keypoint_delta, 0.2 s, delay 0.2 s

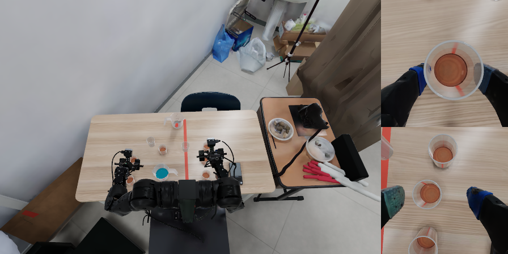R 132 1138 485, -6 82 57, 99 -1 12, 70. L -327 1215 460, 6 77 64, 100 0 -9, 49. Camera 1276, 2 87 50, 100 -2 0

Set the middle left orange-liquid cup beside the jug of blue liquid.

R500500500500500500500500500 L544484508502499498512499502
